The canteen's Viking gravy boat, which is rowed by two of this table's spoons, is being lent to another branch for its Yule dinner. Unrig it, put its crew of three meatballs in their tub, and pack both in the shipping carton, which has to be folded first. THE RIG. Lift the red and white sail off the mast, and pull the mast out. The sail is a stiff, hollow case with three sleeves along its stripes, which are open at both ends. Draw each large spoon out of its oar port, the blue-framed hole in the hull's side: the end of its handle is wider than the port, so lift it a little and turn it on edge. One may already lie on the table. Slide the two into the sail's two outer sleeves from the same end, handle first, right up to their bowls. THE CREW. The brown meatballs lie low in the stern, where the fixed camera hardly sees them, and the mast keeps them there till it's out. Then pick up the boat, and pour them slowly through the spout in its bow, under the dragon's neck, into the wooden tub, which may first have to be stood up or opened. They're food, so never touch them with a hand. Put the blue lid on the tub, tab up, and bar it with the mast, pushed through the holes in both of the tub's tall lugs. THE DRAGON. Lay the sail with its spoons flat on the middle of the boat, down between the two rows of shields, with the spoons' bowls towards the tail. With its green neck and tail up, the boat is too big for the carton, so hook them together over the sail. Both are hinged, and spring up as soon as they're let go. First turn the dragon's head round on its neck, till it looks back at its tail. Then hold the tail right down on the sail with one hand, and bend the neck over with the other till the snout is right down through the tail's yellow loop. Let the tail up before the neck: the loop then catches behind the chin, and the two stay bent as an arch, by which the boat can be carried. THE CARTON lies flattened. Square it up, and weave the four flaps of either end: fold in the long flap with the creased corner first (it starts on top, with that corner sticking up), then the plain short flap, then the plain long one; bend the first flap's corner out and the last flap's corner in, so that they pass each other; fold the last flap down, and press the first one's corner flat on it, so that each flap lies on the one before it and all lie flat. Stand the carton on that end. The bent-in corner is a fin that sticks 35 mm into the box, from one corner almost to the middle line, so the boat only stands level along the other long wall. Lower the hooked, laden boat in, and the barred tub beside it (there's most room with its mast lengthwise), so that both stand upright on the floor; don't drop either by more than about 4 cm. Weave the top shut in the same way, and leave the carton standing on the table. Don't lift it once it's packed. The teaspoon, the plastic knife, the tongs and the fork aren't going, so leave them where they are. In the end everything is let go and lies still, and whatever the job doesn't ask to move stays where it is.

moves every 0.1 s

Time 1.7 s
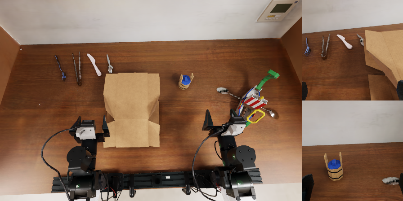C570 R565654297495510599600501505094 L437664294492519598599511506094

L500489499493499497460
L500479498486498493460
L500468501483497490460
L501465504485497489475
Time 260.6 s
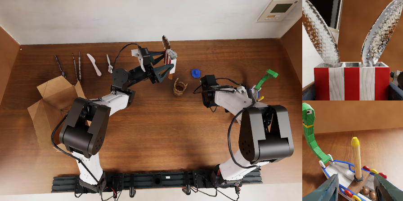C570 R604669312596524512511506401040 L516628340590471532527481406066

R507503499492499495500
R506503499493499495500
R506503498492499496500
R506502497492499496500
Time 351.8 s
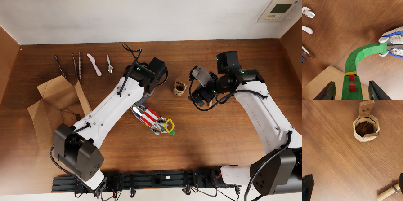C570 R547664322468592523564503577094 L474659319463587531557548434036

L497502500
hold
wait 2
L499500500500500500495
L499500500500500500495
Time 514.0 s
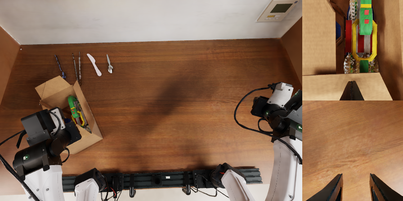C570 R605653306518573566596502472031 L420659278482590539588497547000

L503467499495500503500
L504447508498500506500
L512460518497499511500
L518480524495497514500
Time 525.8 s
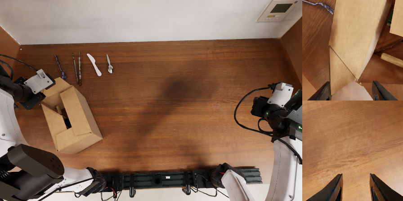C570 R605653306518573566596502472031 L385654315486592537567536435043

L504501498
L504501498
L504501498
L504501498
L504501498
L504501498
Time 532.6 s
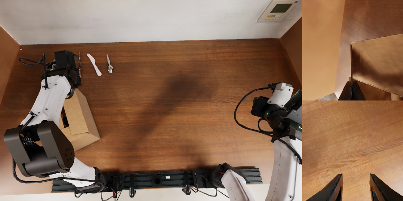C570 R605653306518573566596502472031 L387657320418557507557580520002

L499495491509506497498
L498497491510508497498
L499496491509508497498
L499496491508510497498
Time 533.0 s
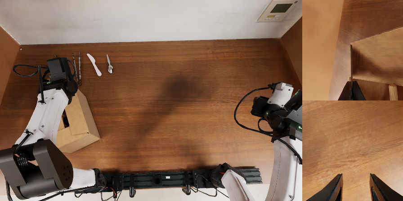C570 R605653306518573566596502472031 L387656319421558520561576523002

L499496490510511497498
L499497491508509498498
L499497493504505499498
L498499495
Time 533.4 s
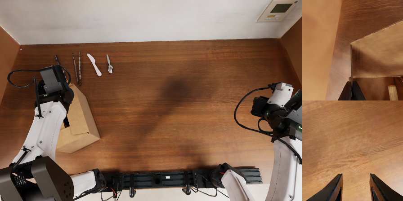C570 R605653306518573566596502472031 L388655318425558532565572522002

L498499495
L497499495
L498499495
L498499495
L497499495
L497499495
L498499495
L498499495
L497499495
L497499495
L498499495
L498499495502498500518
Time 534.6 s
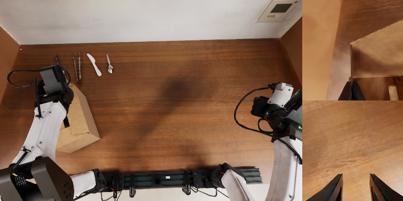C570 R605653306518573566596502472031 L388655318425558532566572521004

L497499495502498500518
L497499496502498500512
L497498495502498500500
L496497495502497501500
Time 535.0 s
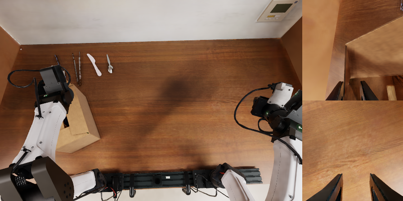C570 R605653306518573566596502472031 L388656318426559533567572520019

L496497494502497501500
L496497494502497501500
L495497494502497501500
L496497494502496501500
L496497494502496501500
L495497494503496501500
L495497494503496501500
L496497494503496501500
L495497494503496501500
L495497494503496501500
L496497494502497501500
L496497494502496501500
L495497494503496501500
L495497494503496501500
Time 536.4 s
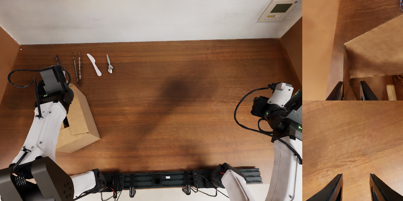C570 R605653306518573566596502472031 L388656318426559533567572519019

L505486491503496499500
L515475487503496498500
L514468495507493492500
L509464507513489486500
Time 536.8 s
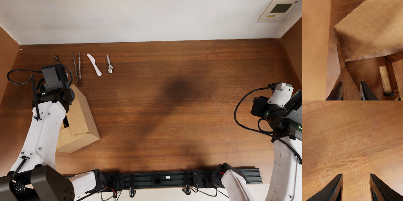C570 R605653306518573566596502472031 L393653314431566528571569514019

L502471513515487481500
L500484516514486478500
L498493516512486476500
L498494516512486475500
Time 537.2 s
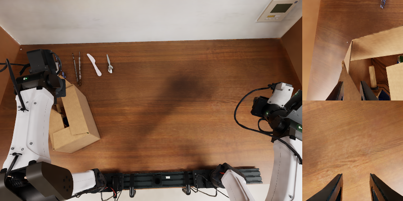C570 R605653306518573566596502472031 L395647317444579526583550525019

L499493516512486475500
L500493516511487475500
L500493517510487474500
L500494517510487474500
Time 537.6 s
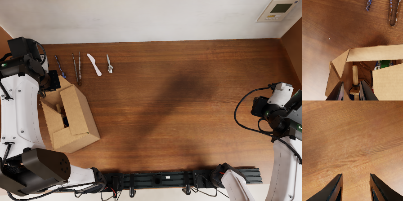C570 R605653306518573566596502472031 L395645320464590525590526536019

L500494517510487474500
L501494516509488474500
L500495513507490482500
L499497510506492490500
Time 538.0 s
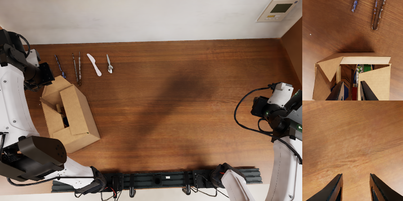C570 R605653306518573566596502472031 L396644323482595527590504544019

L498499506504494495500
L495499504502495497500
L493499503502495499500
L492500502502495500500
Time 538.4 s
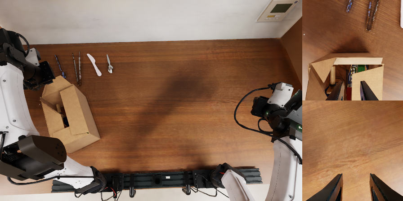C570 R605653306518573566596502472031 L398643324485595529590500544019

L492501501501495500500
L492501501501495500500
L492501501501495500500
L492501501501495500500
L492501501501495500500
L492501501501495500500
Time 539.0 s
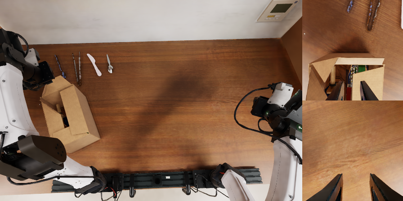C570 R605653306518573566596502472031 L397643324485595529589500546019

L494500502501496500500
L496500502
L497499502
L497498501
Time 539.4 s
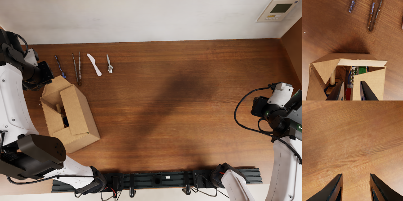C570 R605653306518573566596502472031 L396644324485595528588499548019

L497498501
L497498501
L498498502
L498498502
L498498501
L498498501
L498498501
L494501516500502501492
L489504530499504500492
L488509538497506500489
L493510527497506499491
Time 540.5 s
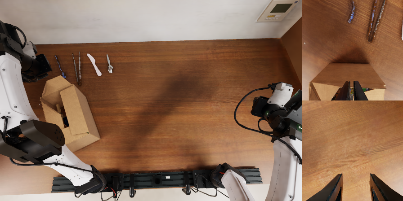C570 R605653306518573566596502472031 L392646333486595528588499547003

L496515525498507500494
L498519525499507500500
L500517519499506500500
L503522511498505500500
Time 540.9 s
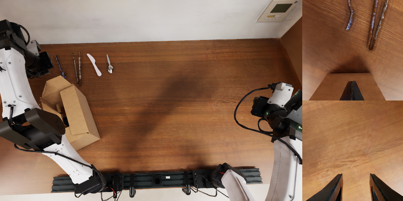C570 R605653306518573566596502472031 L389651340487595527590500545000

L504521504500504500500
L508516496499504500500
L512505488498504500500
L514488483502503501500
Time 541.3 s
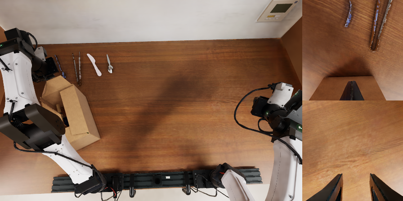C570 R605653306518573566596502472031 L390661339489596524590500544000

L516480479504503502500
L518480475503503502500
L518484474502503501500
L518488474501503501500
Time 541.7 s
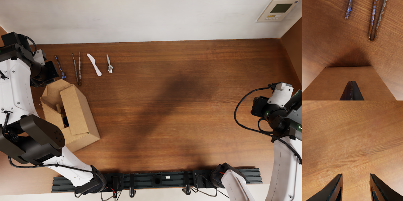C570 R605653306518573566596502472031 L393657332488596526590499544000

L518490474501503501500
L518493475501503501500
L517495475501503501500
L517501475501503501500
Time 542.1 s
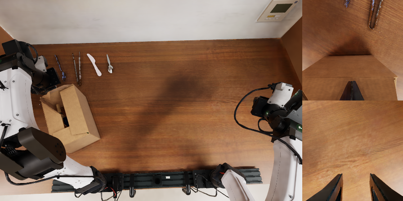C570 R605653306518573566596502472031 L397656324488595527590499544000

L517505476501503501500
L516511478
L514514480
L513516483
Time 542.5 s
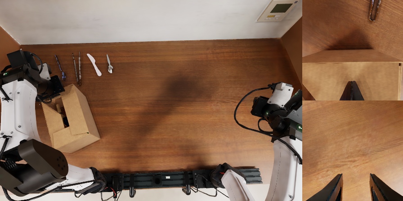C570 R605653306518573566596502472031 L399659319486594530590499543000

L512515486
L510498488498502500500
L510481489497502499500
L502460489500503497500
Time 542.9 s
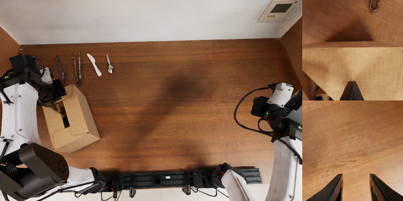C570 R605653306518573566596502472031 L401659315489596526590499543000

L492443494505503495500
L480454494509503490500
L475477491508503487500
L479497490506505485500
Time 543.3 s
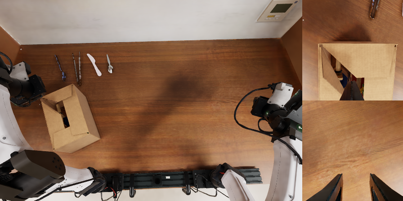C570 R605653306518573566596502472031 L393646311497595532588488546000

L492501497504507488500
L496496499506507490500
L496494499506506492500
L493495497505505492500
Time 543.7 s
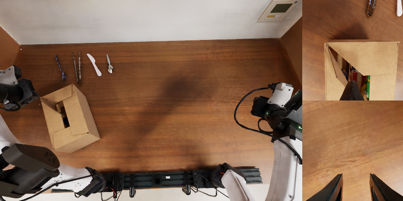C570 R605653306518573566596502472031 L389646309508593535587477544000

L494496498504505493500
L496497499504505494500
L496497499504504495500
L496497499504504495500
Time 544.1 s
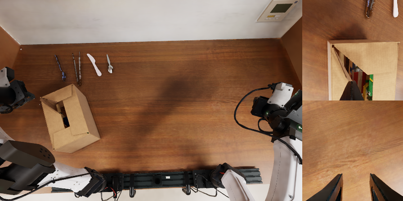C570 R605653306518573566596502472031 L386645308513592538586470542000

L496497498504503495500
L497497499503503496500
L500497500503503497500
L502498502502504499500
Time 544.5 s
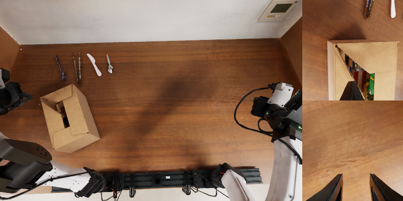C570 R605653306518573566596502472031 L384645307517590539585467541000

L503498501502503499500
L503499501501503499500
L503499501
L502499501
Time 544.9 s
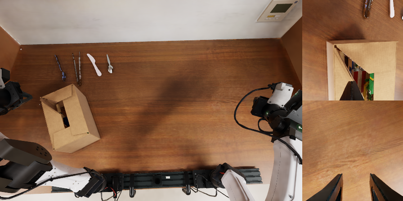C570 R605653306518573566596502472031 L384645308517590539585466540000

L502499501
L503499501
L503499500
L503499500
L503499500
L503499500
L503499500
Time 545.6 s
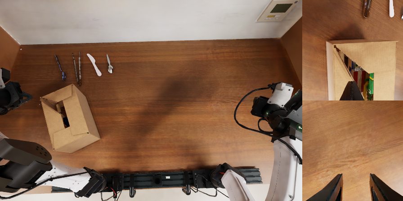C570 R605653306518573566596502472031 L384645308518590539585466540000

L502499501
hold
hold
hold
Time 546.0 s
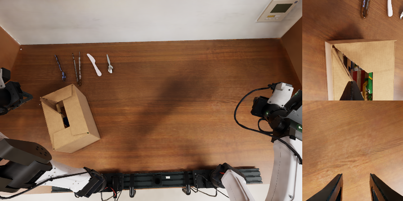C570 R605653306518573566596502472031 L385645308518590540586465539000

hold
L498514495
L495528490
L495539484
L503528491
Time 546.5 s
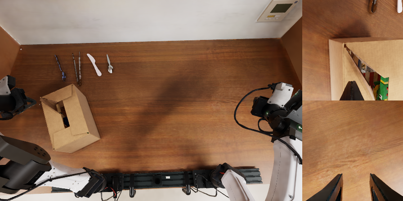C570 R605653306518573566596502472031 L382655306520590538584464540000

L511514501
L516500509500501506500
L518494512497500510500
L519495513494499513500
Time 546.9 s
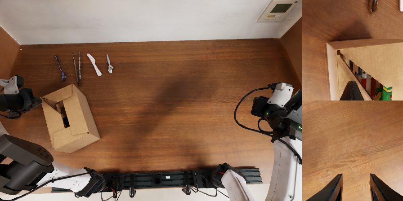C570 R605653306518573566596502472031 L386658309517591537587469537000

L515498510492498515500
L512505507490496516500
L510509505490496516500
L507512501490495517500
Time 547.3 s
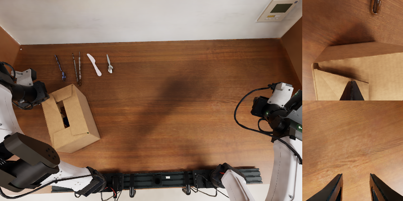C570 R605653306518573566596502472031 L390660315504595530592484537000

L505513499490495517500
L502513495493495513500
L501515494495496508500
L500512492496496504500
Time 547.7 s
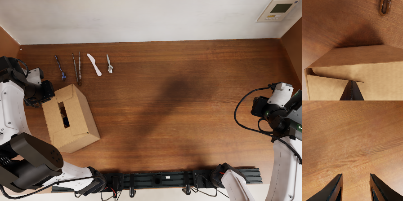C570 R605653306518573566596502472031 L391662316493596527592496539000

L502512492496497502500
L501507493496497502500
L502501493496498502500
L501477493496498502500
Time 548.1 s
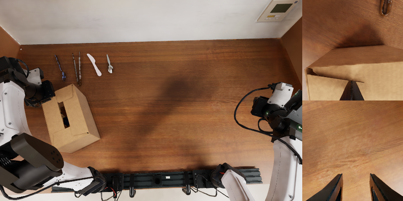C570 R605653306518573566596502472031 L392662315493597525592496539000

L500453494496498502500
L496458502500498504500
L495478506502498505500
L498499501499498502500
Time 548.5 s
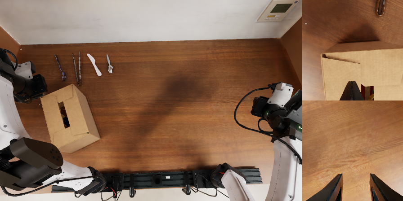C570 R605653306518573566596502472031 L392650314492597525592497540000

L500502499498498502500
L500501499498498502500
hold
hold
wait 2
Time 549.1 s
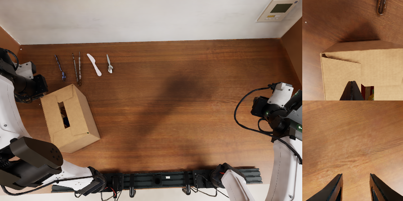C570 R605653306518573566596502472031 L392651314492597524592498540000

hold
hold
hold
hold
